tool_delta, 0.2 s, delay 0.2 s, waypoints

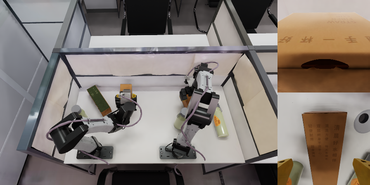R 304 893 494, -1 100 0, 98 1 20, 94. L -87 850 487, 1 27 96, 100 2 -1, 65. Camera 992, -2 86 51, 100 2 0

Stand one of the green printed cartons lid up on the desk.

R500499500500500499500 L502500500499500500497
